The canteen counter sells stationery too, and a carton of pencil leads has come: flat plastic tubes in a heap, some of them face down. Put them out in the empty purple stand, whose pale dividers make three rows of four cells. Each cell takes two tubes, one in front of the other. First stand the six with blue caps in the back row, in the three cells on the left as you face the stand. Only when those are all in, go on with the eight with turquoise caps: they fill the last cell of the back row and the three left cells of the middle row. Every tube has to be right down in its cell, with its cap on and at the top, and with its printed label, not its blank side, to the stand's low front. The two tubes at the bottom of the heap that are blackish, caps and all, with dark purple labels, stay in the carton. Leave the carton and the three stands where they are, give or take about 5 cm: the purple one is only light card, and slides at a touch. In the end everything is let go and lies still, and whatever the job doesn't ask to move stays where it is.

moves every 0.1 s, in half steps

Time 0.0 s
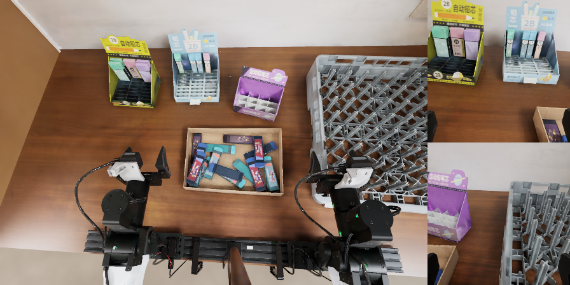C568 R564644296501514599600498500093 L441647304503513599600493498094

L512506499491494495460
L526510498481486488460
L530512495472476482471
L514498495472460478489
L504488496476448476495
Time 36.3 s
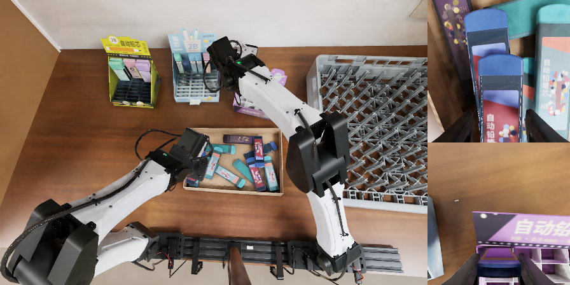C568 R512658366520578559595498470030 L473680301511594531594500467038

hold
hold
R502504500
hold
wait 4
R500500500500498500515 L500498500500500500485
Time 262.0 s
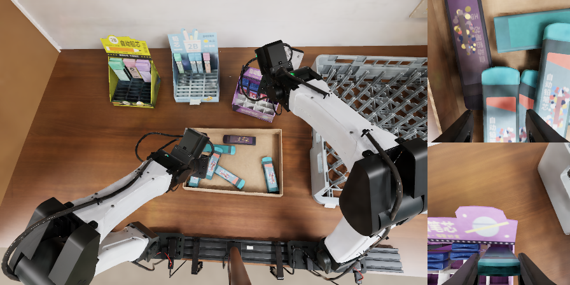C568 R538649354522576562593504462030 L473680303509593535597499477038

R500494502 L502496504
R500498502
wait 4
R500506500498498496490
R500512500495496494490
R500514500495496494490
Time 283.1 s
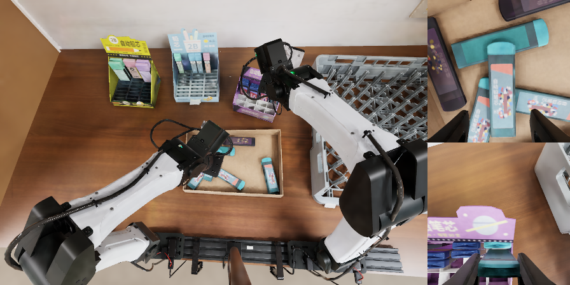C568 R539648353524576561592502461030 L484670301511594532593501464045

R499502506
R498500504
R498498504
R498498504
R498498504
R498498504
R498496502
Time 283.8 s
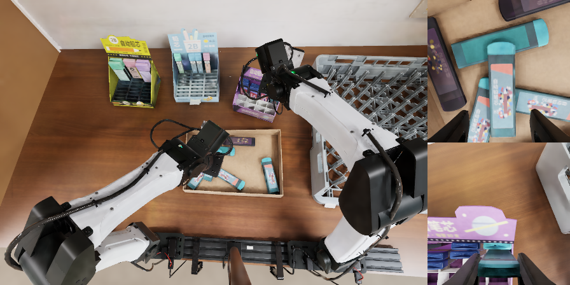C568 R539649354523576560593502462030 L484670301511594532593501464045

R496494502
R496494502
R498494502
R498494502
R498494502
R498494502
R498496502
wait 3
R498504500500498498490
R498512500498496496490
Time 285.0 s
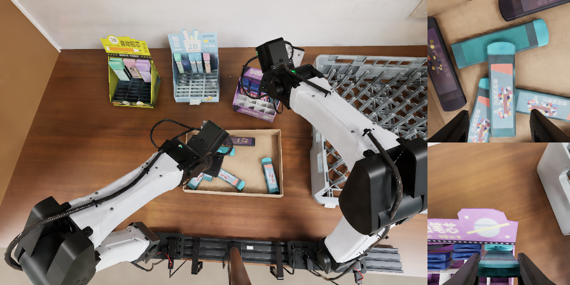C568 R539648354522576561593503463030 L484670301511594532593501464045

R500512500
R500512500
R500508500
R500506500
R500508500
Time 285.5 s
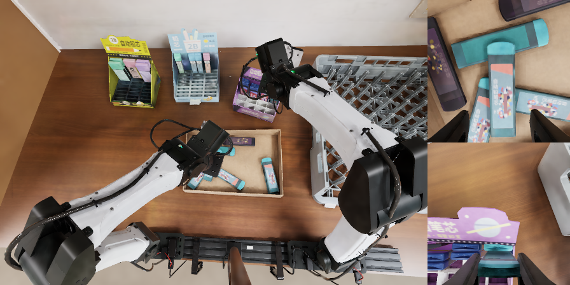C568 R539649354522576561593501464030 L484670301511594532593501464045

R500508498
R500508498
R502508496
R502508496
R502508496
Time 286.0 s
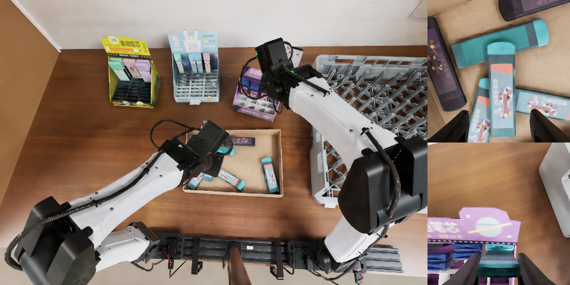C568 R538649355522576561593502464030 L484670301511594532593501464045

R502508496
R502506496
R502506496
R502504496
hold
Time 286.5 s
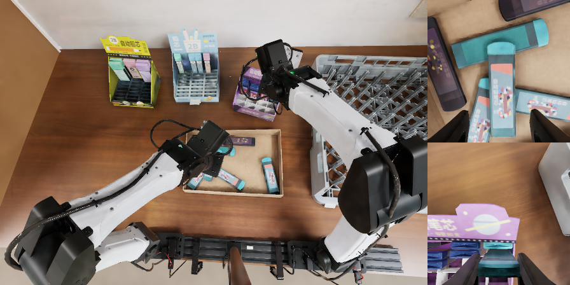C568 R539650354522577560593501464030 L484670301511594532593501464045

hold
hold
hold
R500498502
R502498502
R502498502
R502498502
R502498502
R502498502
R502498502
R502496502
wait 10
R500496502
hold
hold
hold
hold
R500498504
hold
hold
hold
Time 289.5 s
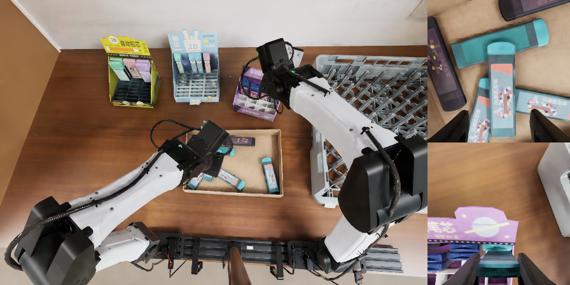C568 R539650354522577560593501464030 L484670301511594532593501464045

hold
R500500500502502502490
R500500500503506506490
R500506500502506504490
R500512500500504504490
R500516500
R500520500498502500490
R500526498496500498490
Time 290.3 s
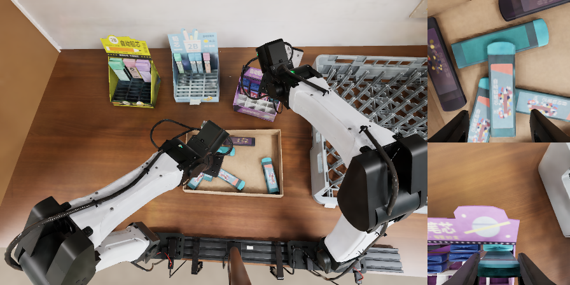C568 R539651355522577560593501463030 L484670301511594532593501464045

R500526496
R500520496
R501514494
R501514494
R501514494
R501514494
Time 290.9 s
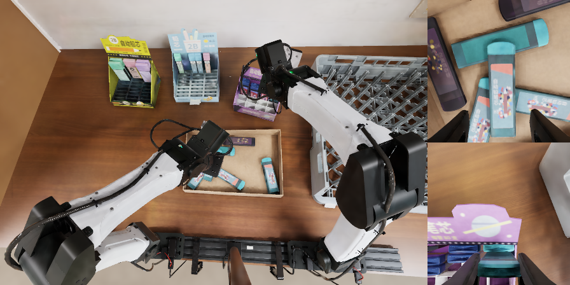C568 R539652355523577560593501463030 L484670301511594532593501464045

R501514494
R501512492
R501508494
R500506496
hold
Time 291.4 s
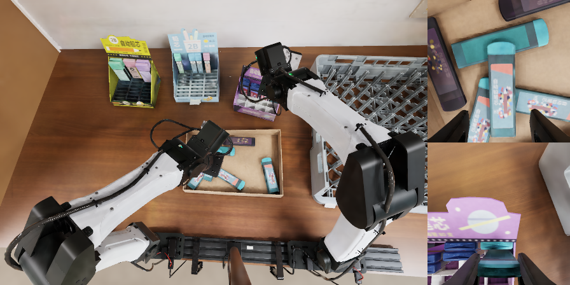C568 R539653355523577559593501463030 L484670301511594532593501464045

hold
R500506498496500500490
R500510498
R500514500496500498490
R500518500494500499490
R500520502
R500518504
R501516508
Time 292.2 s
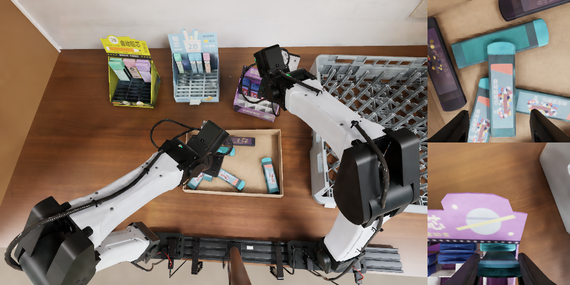C568 R539656355524578557593499463030 L484670301511594532593501464045

R501514510
R501510508
R501504506
R501498506
R501498506
R501498506
R501498506
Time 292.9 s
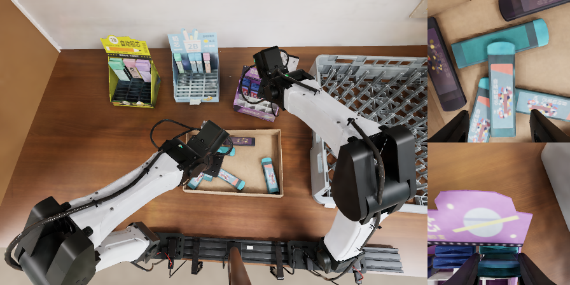C568 R539658355524579557593498463030 L484670301511594532593501464045

R500498504
R500496504
R500496504
R500496504
R498496504
R498494504
R498494502
R498494502
R498494502
R498494502
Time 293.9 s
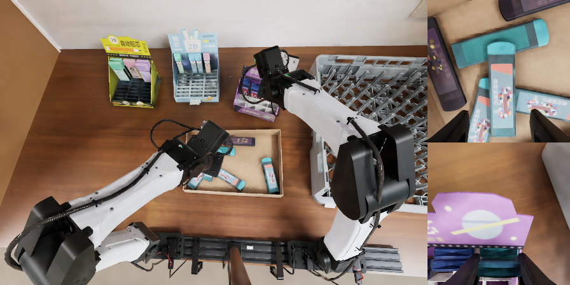C568 R539659356523579557593499463030 L484670301511594532593501464045

R500494502
R500496500
hold
hold
R500498500502500500515 L512500497500516502500
R500498500502500500515 L522500494500530504500
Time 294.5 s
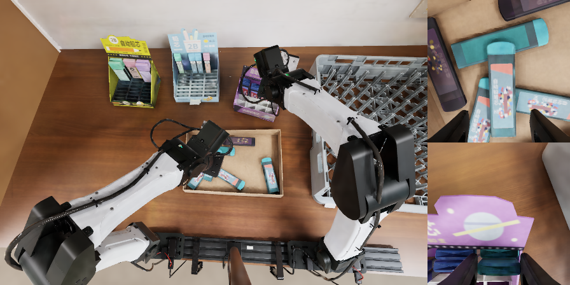C568 R539658356524579557593499463039 L484670301511594531593502462045

R500498500502500500510 L530500493501544508500
L535498493501552508500
R495484488 L539498490501556510500
R490468481502498500500 L539498486501558510500
R489452463502500500500 L537500487501560510500
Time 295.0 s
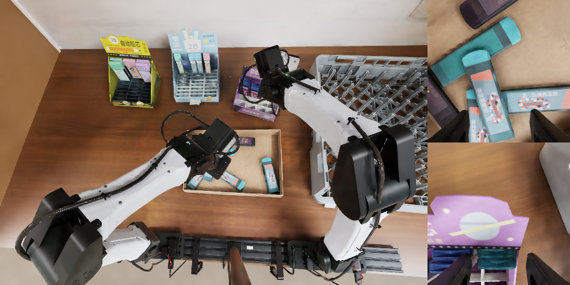C568 R540658355525579556593497463044 L490670301514595527578506438045

R485436449506504501500 L537500487501560510500
R507430445508502503517 L537500487503558508500
R537440442509500505517 L537498487503554508500
R549466447502500504508 L529498489501544506500
R562484458 L527498489501540506500
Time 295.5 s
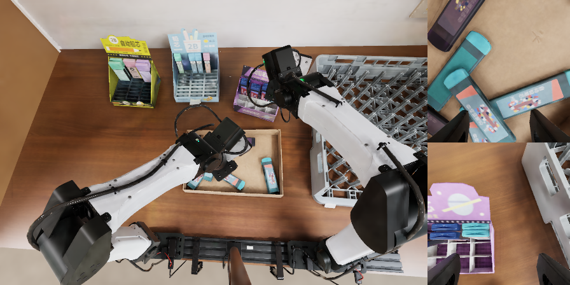C568 R544648346525577559592499462060 L495670300517596523556510417045

R569492466 L527500489501540506500
R577496465496494500500 L529500487501540506500
R552492473496494502500 L523500490500532504500
R548492474496492502500 L521500488500532504500
R554494471496492502500 L523500488500534504500
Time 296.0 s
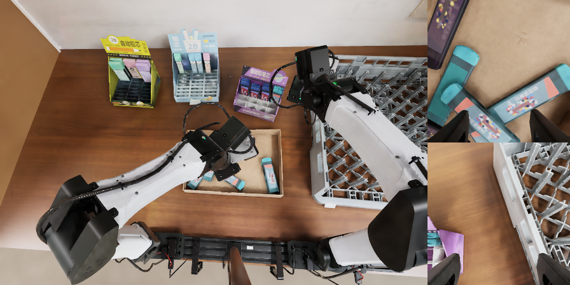C568 R559646343526578557592498460060 L498670299518596520539512409045

R569494466496492502500 L527500488500538504500
R548492474500492502500 L523500490500530504500
R544492474500490504500 L525500488498536504500
R552494471498490504500 L531500487499544506500
R538498474498490504500 L527500488500538504500
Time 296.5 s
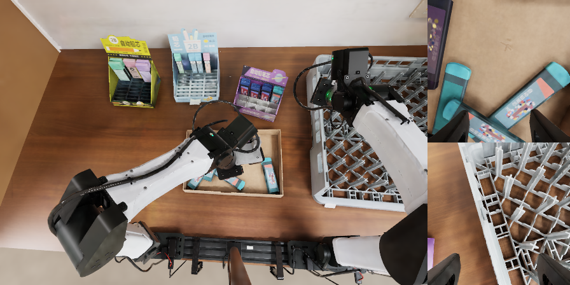C568 R574645339527578556591498459060 L502670298517597516520513403045

R514498481500492504500 L531500485500542504500
R489502487500490504500 L533500485501546506500
R485504487498492504500 L539500484501554508500
R487502489498494504500 L539502484501556508500
R489502489500494504500 L539500484501558508500
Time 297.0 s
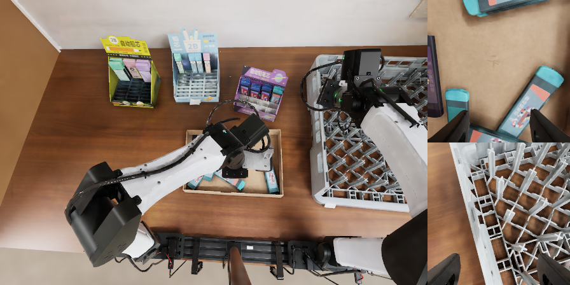C568 R576645338525579557592499461060 L507670297516598512492513401045

R489500489 L539500484501558508500
R491500493 L539500482499560508500
R496498498 L537502483499560508500
L537502483499560506500
L539502482501560506500
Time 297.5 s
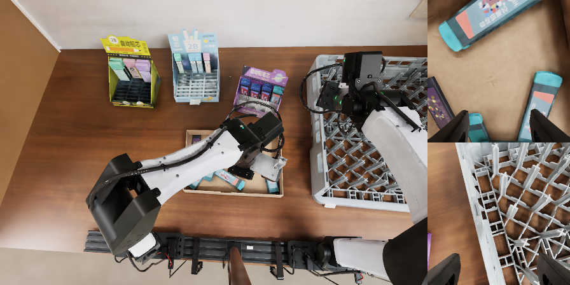C568 R575644337523579557593500463060 L514669296513599507459512410045

L539502482501560506500
L539504482499560508500
L537504483499560508500
L537504483499560508500
L536504481499560506500
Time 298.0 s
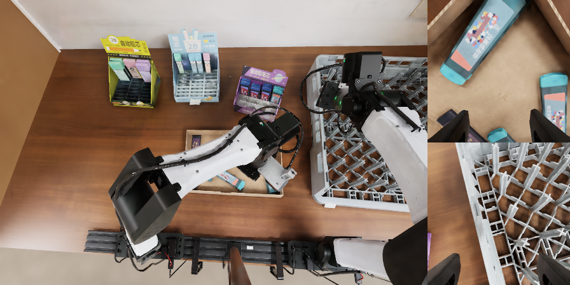C568 R575645337523579557593500463060 L520669294509600503430508429045

L537504483501560506500
L535504483501560508500
L535504483499558508500
L525504488501544506500
L521506490501540506500
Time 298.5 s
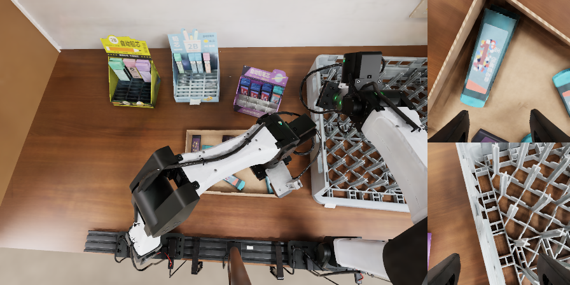C568 R575645337523579557593500463060 L526669292505600500411505454045

L519506488501538508500
L521506488501538508500
L521508486501538508500
L519508488501538506500
L519508490501536506500
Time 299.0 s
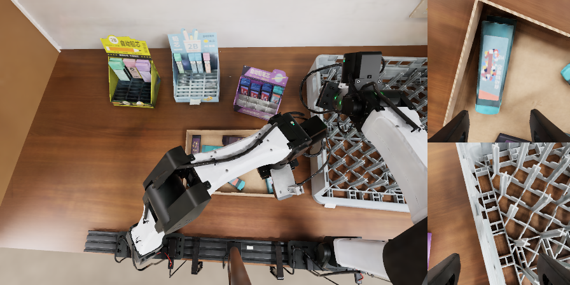C568 R575645337523579557593500463060 L530669291502600500404501473045

L515506491501532506500
L509506491501522506500
L505508491500514504500
L503508492500510504500
L503508492500508504500
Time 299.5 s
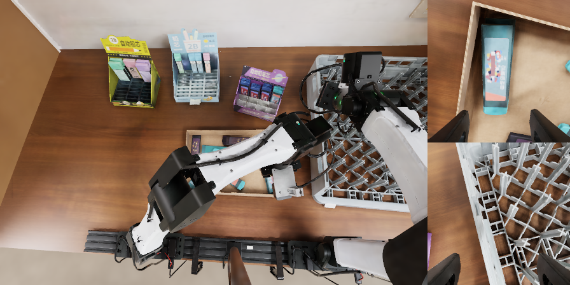C568 R575645337523579557593500463060 L531669291500600500402500482045

L503508490500506504500
L501506492
L500504496
hold
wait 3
L490500501500484496500
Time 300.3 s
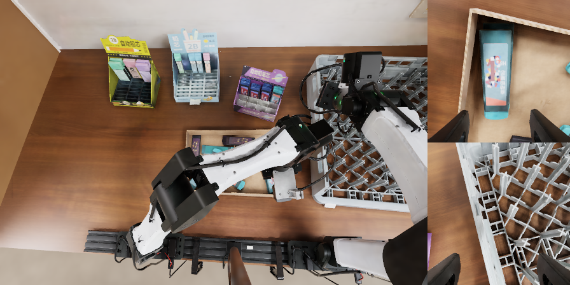C568 R575645337523579557593500463060 L531670290499600500401499484045

L480500502499470494500
L468500501499454492500
L466486501499446488500
L468472507501442484500
L471470509500440482500
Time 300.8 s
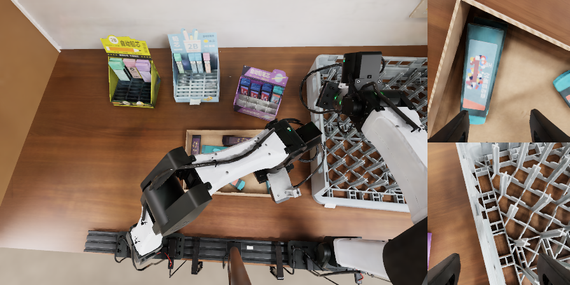C568 R575645337523579557593500463060 L526673290500600500408500462045

L468476505498438482500
L468482501499438484500
L468482501497438484500
L468480503497438484500
L468480503498438482500
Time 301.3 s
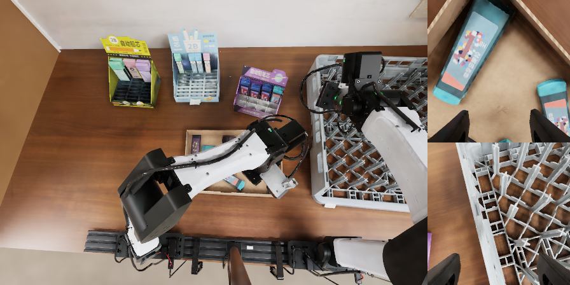C568 R575645337523579557593500463060 L521672291506600502426506433045

L468482503498438482500
L466482501498438482500
L466482503497438484500
L466484503497438484500
L468484505498438482500
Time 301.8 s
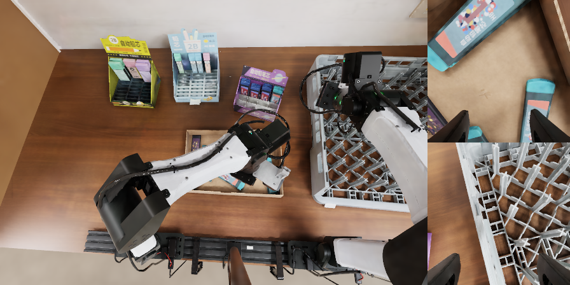C568 R575645337523579557593500463060 L515672292511599506453510412045

L468486503498438482500
L468484503498438482500
L466486503499438484500
L464488505499438484500
L464488505499438484500
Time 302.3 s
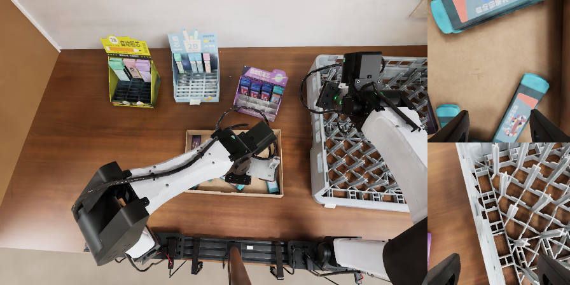C568 R575645337523579557593500463060 L509671293515598510486512402045

L463488507501438484500
L463488507501438486500
L463488509501438486500
L463490509501438486500
L461490510503438486500
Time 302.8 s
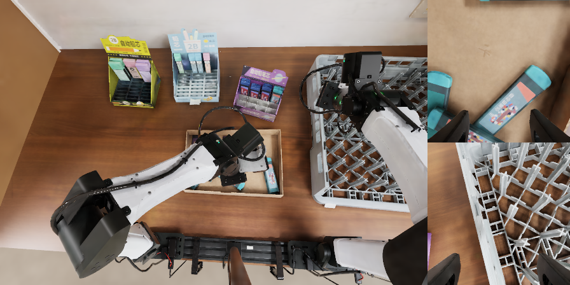C568 R575645337523579557593500463060 L503671293518597514520511403045

L461490510503438486500
L461490510503438486500
L461492512503436486500
L461494512503436486500
L459494510503436486500
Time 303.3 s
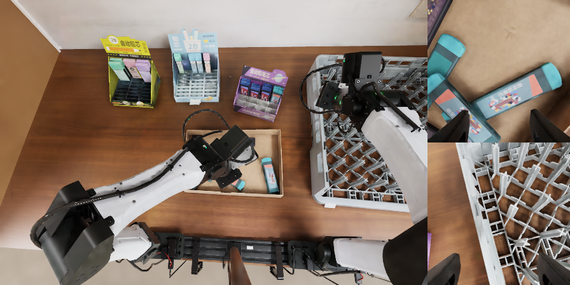C568 R575645337523579557593500463060 L497671294517596520552509415045

L459492510503436488500
L459492510503438488500
L459492512503438486500
L467496509503452490500
L471494509503456490500
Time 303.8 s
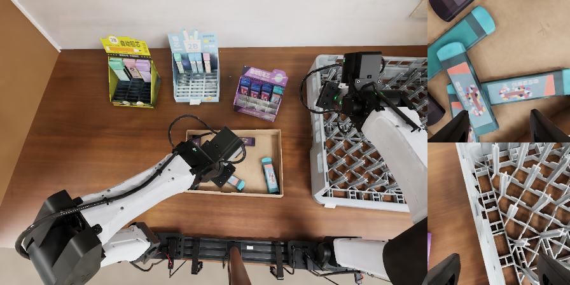C568 R575645337523579557593500463060 L492670295514596525576505435045

L473496509503458490500
L470494507505458489500
L470494507505458489500
L469494509505458489500
L469496509505458489500
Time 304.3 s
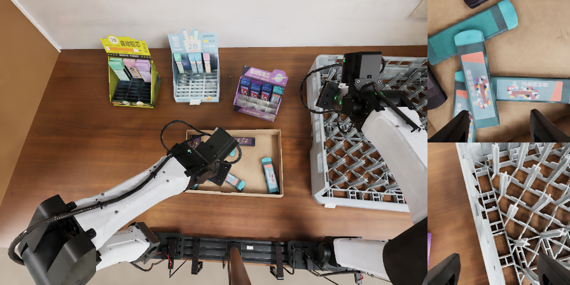C568 R575645337523579557593500463060 L488670296512595527588502452045

L473496509505466491500
L480496506505474493500
L484496505506482495500
L486496505506488495500
L486496503506490497500
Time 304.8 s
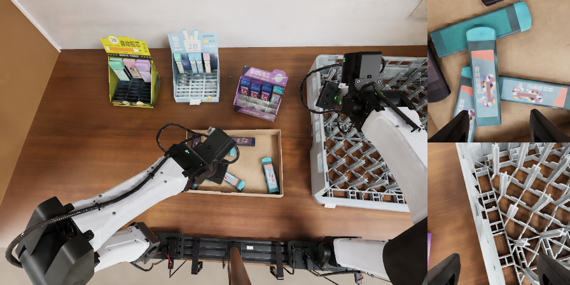C568 R575645337523579557593500463060 L487670296511595529592501461045

L486496503506492497500
L490496503504492498500
L494498503
hold
hold
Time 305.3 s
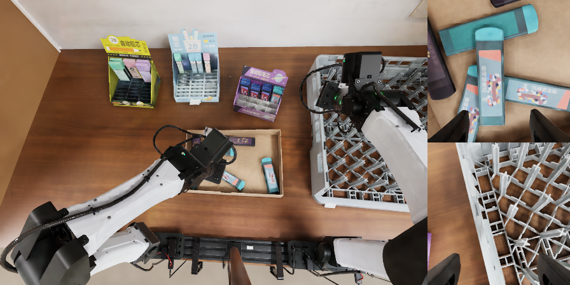C568 R575645337523579557593500463060 L485670297511594531593501464045

hold
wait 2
L500508504
L501516506500502498500
L497528508500502498500
L497536506500502500500
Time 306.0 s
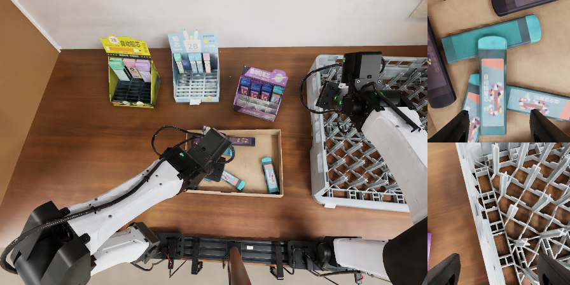C568 R575645337523579557593500463060 L485671299513593534594499467045

L496538502
L498532498494504505500
L496530498494506505500
L500526500496506502500
L498530498496506502500
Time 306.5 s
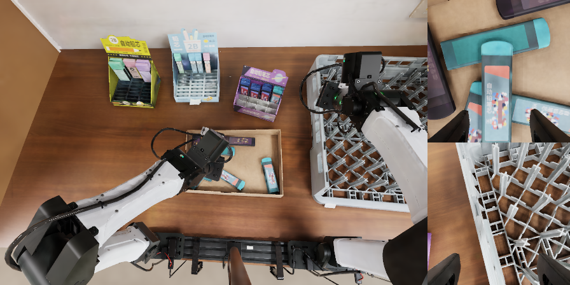C568 R575645337523579557593500463060 L485675301514592536595498467045

L500532498494506503500
L498532498494506503500
L500528496494506503500
L501522492494506503500
L503518492494506503500
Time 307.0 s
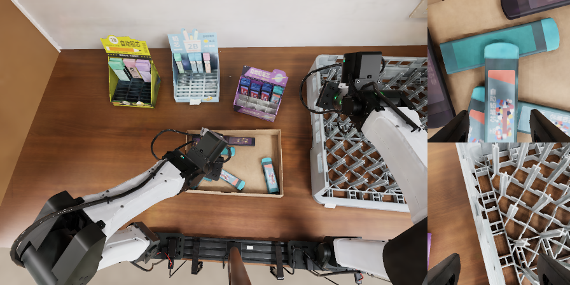C568 R575645337523579557593500463060 L484678302514592537595499468045

L503516492494506503500
L503514492494506503500
L503514492494506503500
L503512494494506503500
L504506496496504500500
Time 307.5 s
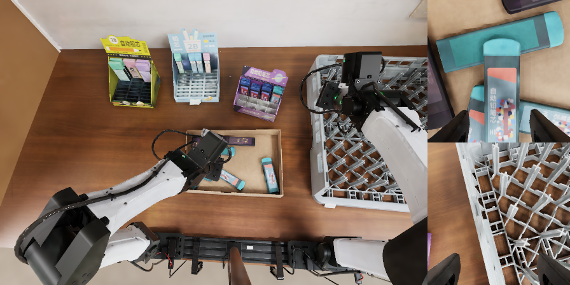C568 R575645337523579557593500463060 L484679301513593535594499466045

L504502498
hold
hold
hold
L500504500500500502500
L502510500501500506500
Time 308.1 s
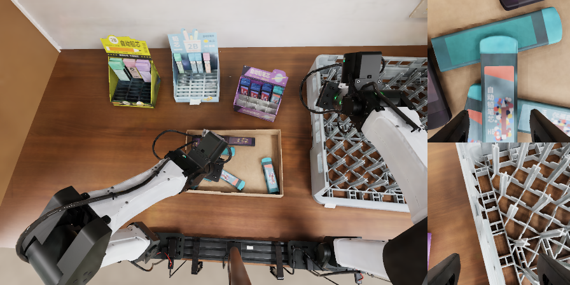C568 R575645337523579557593500463060 L484680301513593534594499466045

L500510500
L500512502
L502510504502496502500
L500516500498498504500
L500518498
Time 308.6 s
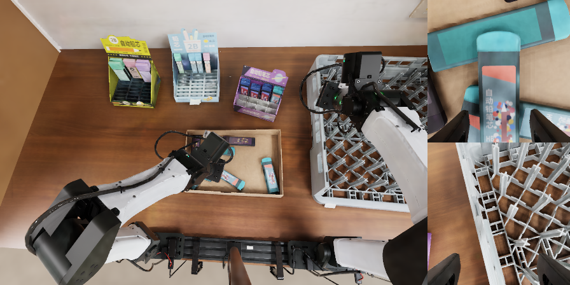C568 R575645337523579557593500463060 L484683301512594532594500465045

L500512500
L502504502
hold
hold
hold
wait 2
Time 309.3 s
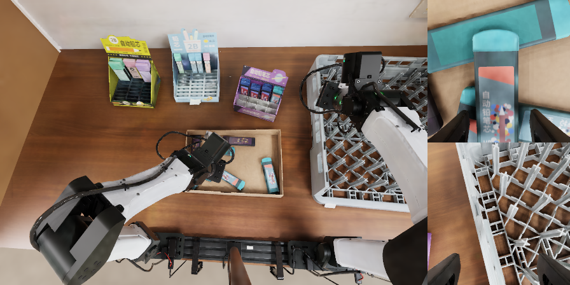C568 R575645337523579557593500463060 L485684301511594532594501465045

hold
hold
hold
hold
hold
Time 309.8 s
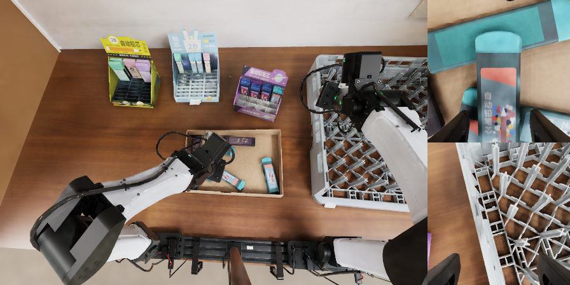C568 R575645337523579557593500463060 L485684301510594532594501466044

R480498496493500509500 L498500498498500500478
R459494492488500517500 L498500498498500500478
R437486490480500526500 L500500498498502500490
R421478497481500534500 L500500498498502500493
R413488494475502538500 L504480504500500498493
